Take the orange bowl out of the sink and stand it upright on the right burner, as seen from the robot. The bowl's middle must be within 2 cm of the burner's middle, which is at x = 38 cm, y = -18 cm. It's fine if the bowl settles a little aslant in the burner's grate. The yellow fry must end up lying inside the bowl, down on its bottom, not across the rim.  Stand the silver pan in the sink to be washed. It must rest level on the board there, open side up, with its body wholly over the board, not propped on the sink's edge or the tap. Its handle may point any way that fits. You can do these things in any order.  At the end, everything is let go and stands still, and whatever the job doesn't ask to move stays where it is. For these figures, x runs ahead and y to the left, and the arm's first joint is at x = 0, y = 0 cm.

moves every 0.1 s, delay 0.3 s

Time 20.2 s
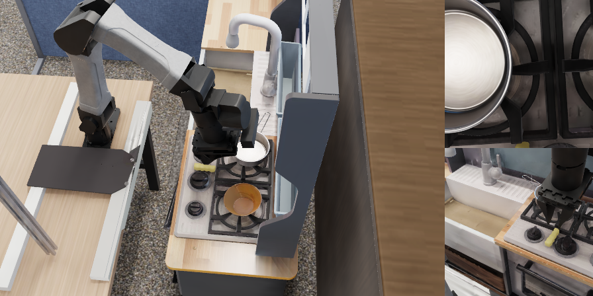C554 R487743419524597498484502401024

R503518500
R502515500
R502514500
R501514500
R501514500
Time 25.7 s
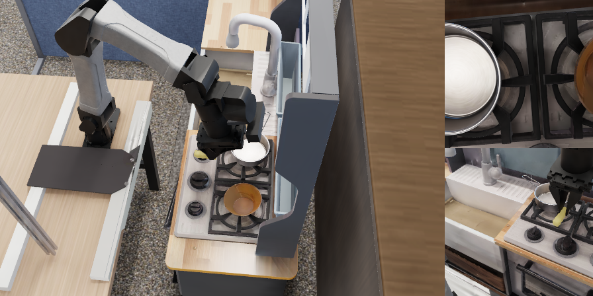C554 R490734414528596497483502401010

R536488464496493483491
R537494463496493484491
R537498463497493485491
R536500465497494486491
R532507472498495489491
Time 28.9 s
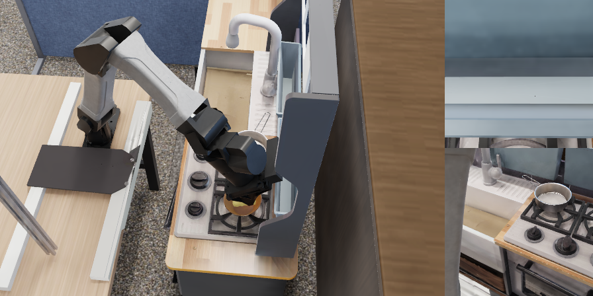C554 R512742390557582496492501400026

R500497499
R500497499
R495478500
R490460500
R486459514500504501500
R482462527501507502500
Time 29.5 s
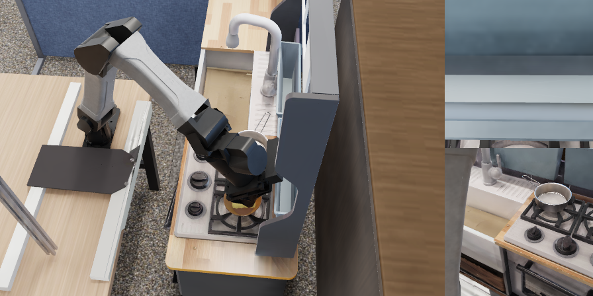C554 R512742390556583497492501400021

R478471539502509503500
R482486533503508504500
R478497533504510506507
R477500533504512507507
R474498537504513507500
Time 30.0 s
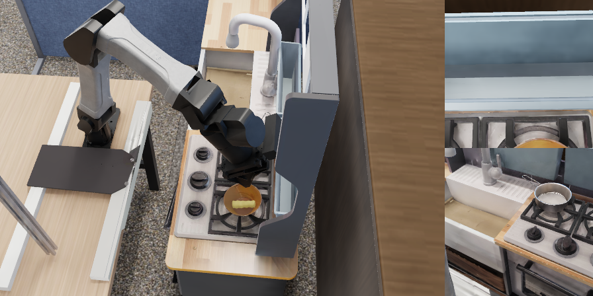C554 R509729399555583495489501401021

R480493532503511504500
R482492525502512503500
R483494520501512503500
R483497519501510503500
R485497518502509503500
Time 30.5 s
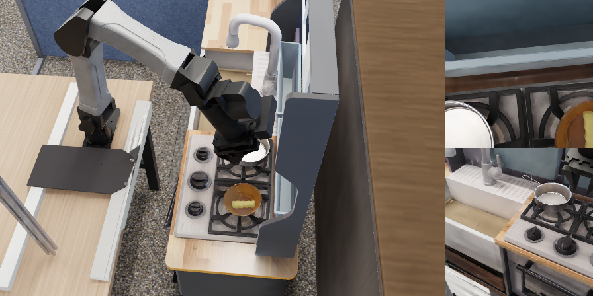C554 R503728412548587494480504402029

R486497514502508502500
R488497511501507502500
R489497510501506501500
R489497510501505501500
R489497510501505501500
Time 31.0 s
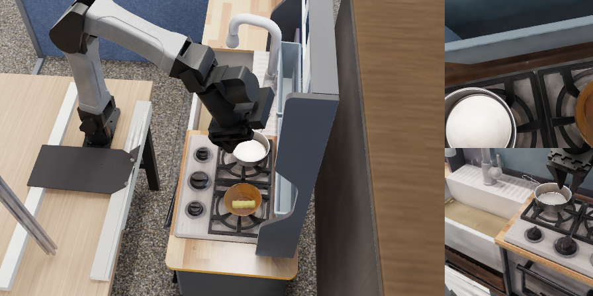C554 R500728419544590491472504404029

R489497510500505501500
R490497507500504500500
R491498504500504500500
R492498501500503500500
R494498501
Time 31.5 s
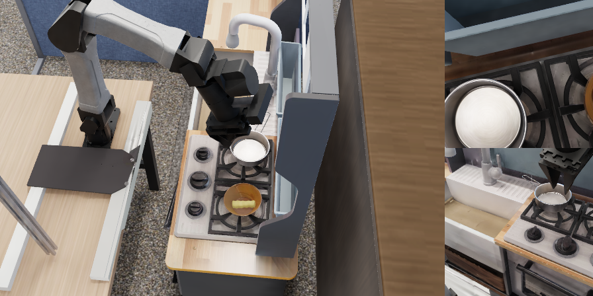C554 R499727422542590490470504405029

R494498501
R495497501
R495498501
R497498500
hold
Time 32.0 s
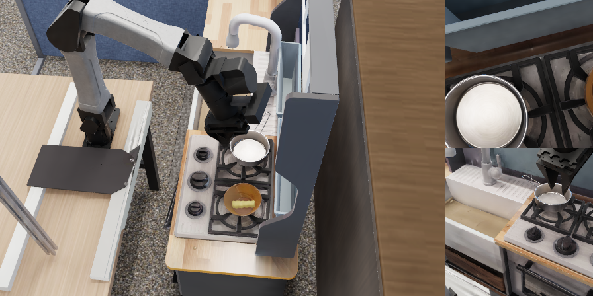C554 R498727422541590490468504405029

hold
hold
R510510495500501498500
R521520490499501496500
R531527486498501494500
R534531485498501494500
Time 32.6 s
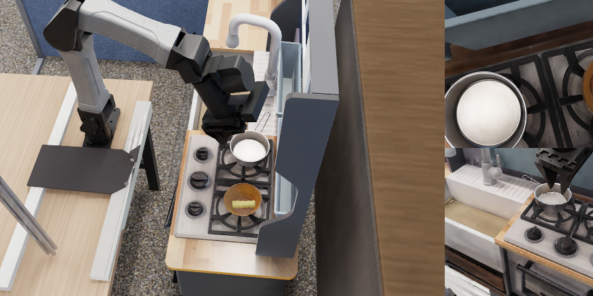C554 R497727423542590489467504406029

R533530485498501494500
R527524487498501494500
R522521488498500494500
R516518490498500496500
R513516491499500497500
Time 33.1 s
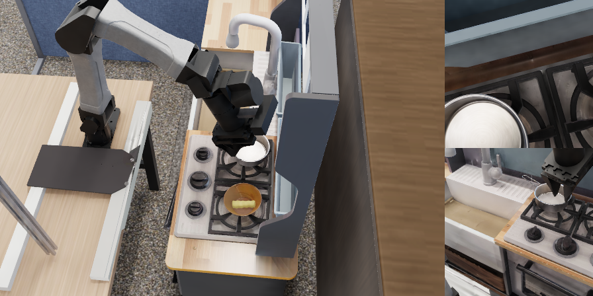C554 R504737420544589488467504406029

R511514492
R510513493
R508512494
R507512495
R506510495
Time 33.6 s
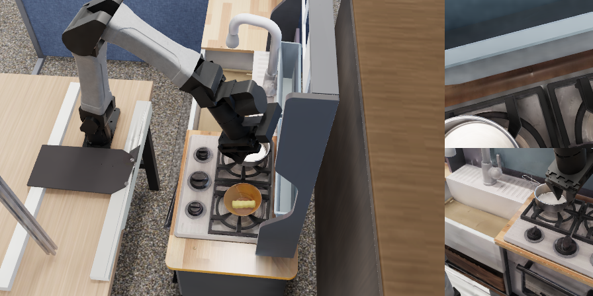C554 R507741419547587487467504406029

R506510495
R505509495
R505508495
R504508496
R504508495
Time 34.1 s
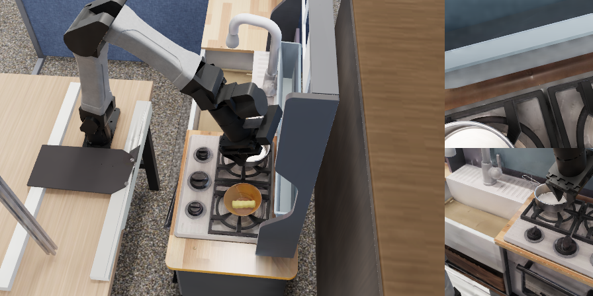C554 R508742419548587487467504406029

R503506496500500500472
R503503497499500500472
R502500499499499499486
R502499500499499499495
R501499501500499499495
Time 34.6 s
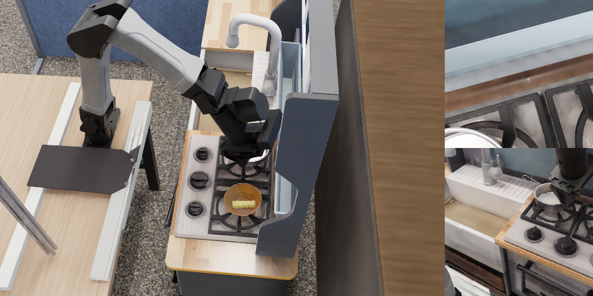C554 R509745418547587487466504406005

R501500501500500500495
R499492502
R499483502
R492471508
R486458513
R488460511
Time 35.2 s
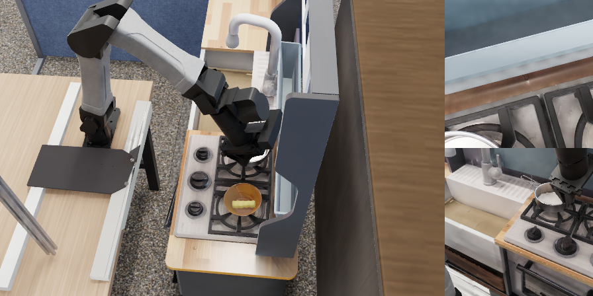C554 R509745417547587487467504406005

R494467509
R498480505
R497488504
R498489504
R499489504
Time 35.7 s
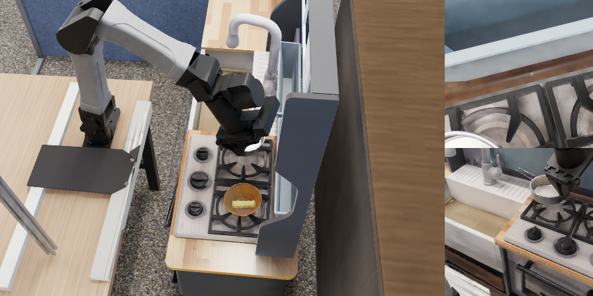C554 R506737420547587487467503406005

R501488503
R502489501
R502492500
R501496500
hold
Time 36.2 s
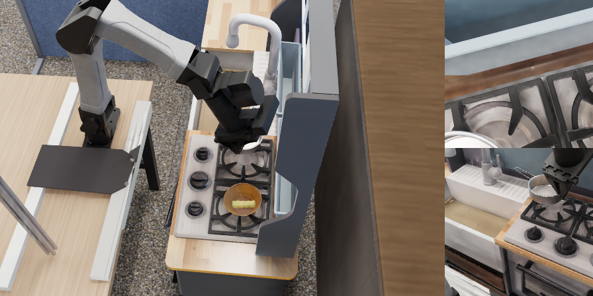C554 R505735421546588487467504406005

hold
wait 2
R497502515500497500495
R494503529501496501495
R491505542501495501495
R490507532501497501495
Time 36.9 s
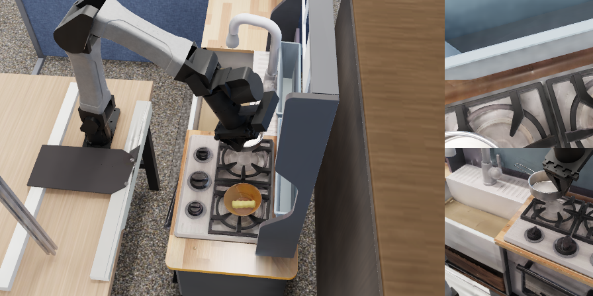C554 R505733422548587487467503406005

R488509530501498502495
R488509531501499502495
R487509537501498502495
R489508531
R488508529501499502495
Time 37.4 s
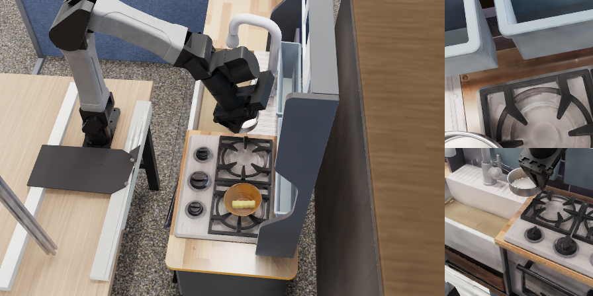C554 R503734438549587491475504403005

R487509530501500503495
R485510536500499503495
R487510530501499503495
R487513528501500503495
R487515528500500503495
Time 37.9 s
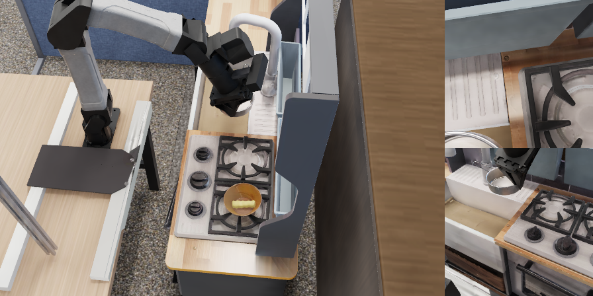C554 R501734454549587496482505402005

R486518533500499503495
R489516527
R493528517
R496540511499502502495
R497552511499502503495
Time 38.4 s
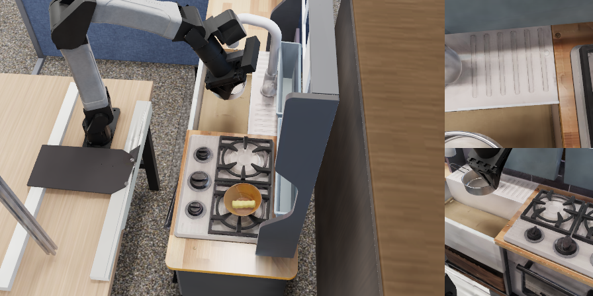C554 R497736467548588499487507401005

R498543510
R503540507
R507540505501501497495
R507548504
R503542503
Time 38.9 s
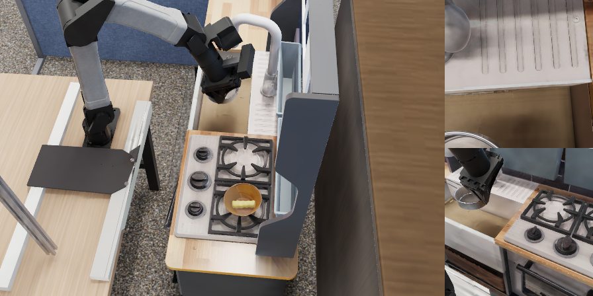C554 R494749470544590498485505401005

R504538503
R507532504501501497495
R507533504501501497495
R502533502
R500529501
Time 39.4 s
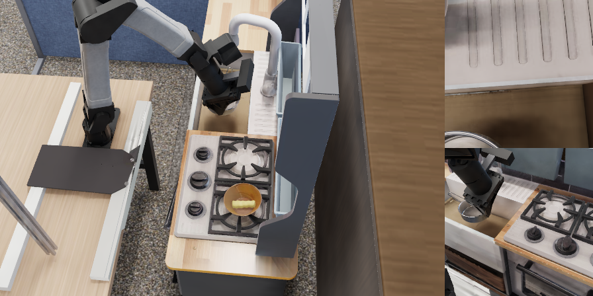C554 R495762471545589498485505401005

R501524500
R501521500
R499520499
R497520498
R496520498
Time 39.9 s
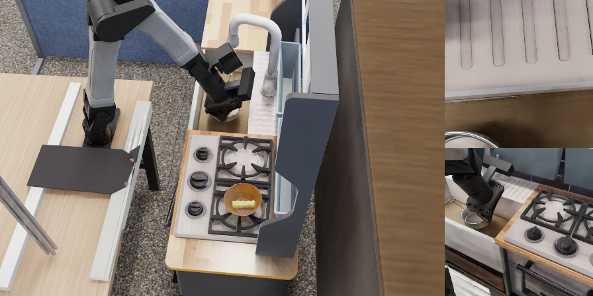C554 R496770472546589498485506401005

R495520497
R495518497
R495515497
R495513497
R495511497
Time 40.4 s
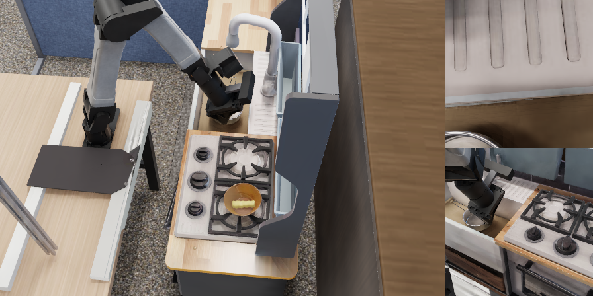C554 R497773472547588498485506401005

R494511497
R494512497
R494510497
R496507498
R499502499
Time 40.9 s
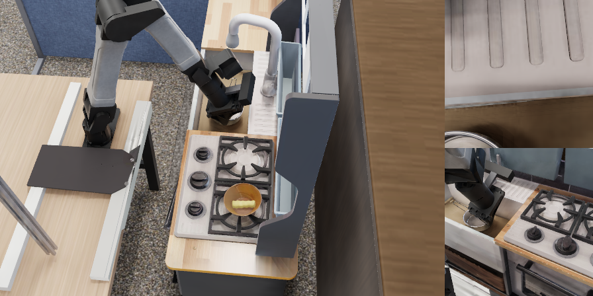C554 R497775472547588498485506401005

hold
hold
R500500500500500500517
R499500500500500500517
R499500499500500500517
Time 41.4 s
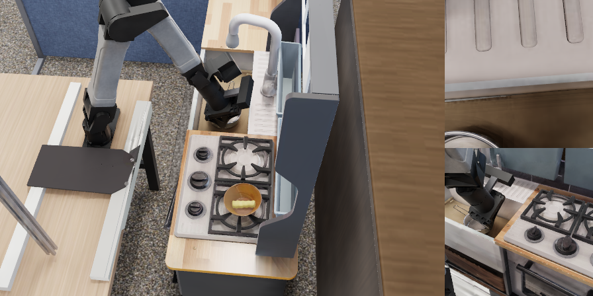C554 R496776472547588498485506401005

hold
hold
hold
hold
R497487500
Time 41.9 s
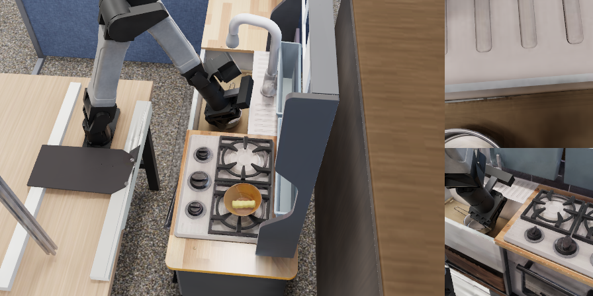C554 R496776472547588498485506401023

R495474500
R493455500
R493441501
R489436500
R485436499
R474440495498500504500
R466443492497500506500
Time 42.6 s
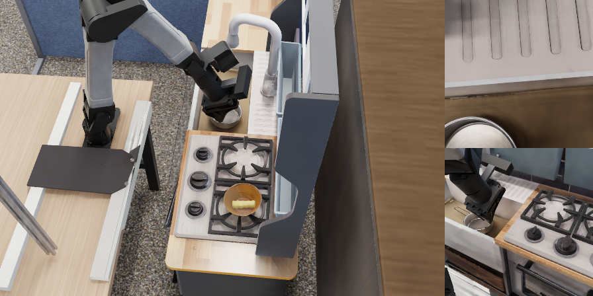C554 R495761472549587499485507401023

R471463492497500506500
R479481494498500506500
R486496495498501505500
R490499497498500504500
R495497499
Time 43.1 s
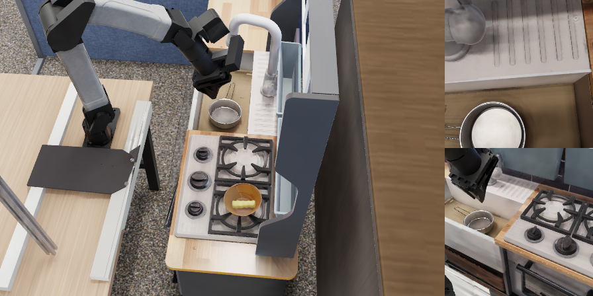C554 R489742471550587499485508401023

R497497500
R498496500
R501495501
R502495501
R503495502
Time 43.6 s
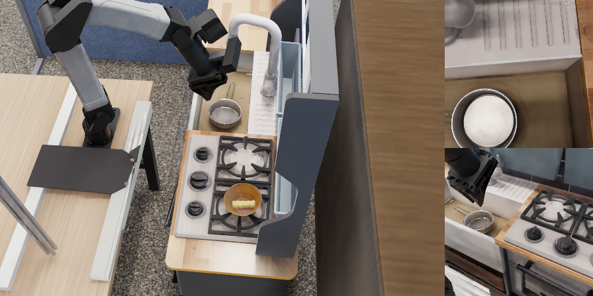C554 R486743470546589497485505401023

R503496501
R502497501
R502499500
hold
hold
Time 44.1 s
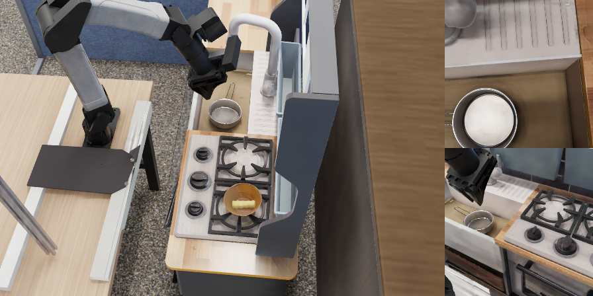C554 R486741471546589498485505401023

hold
hold
hold
hold
hold
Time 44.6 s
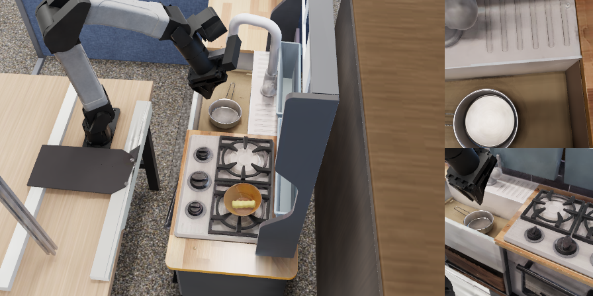C554 R486741471546589498485505401023

hold
hold
hold
hold
hold
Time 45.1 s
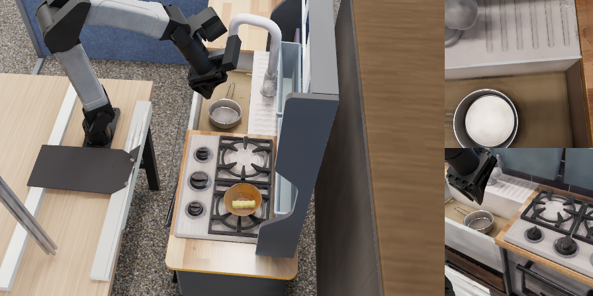C554 R486741471547588498485505401023

hold
hold
hold
hold
hold
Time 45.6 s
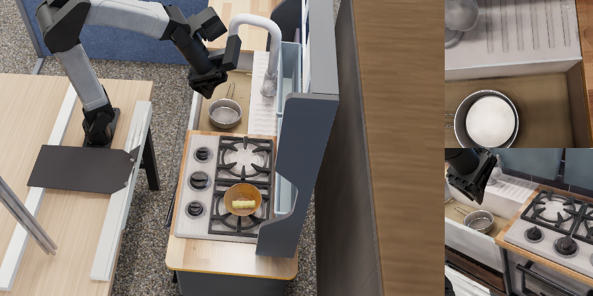C554 R487741471547588498485505401023

done
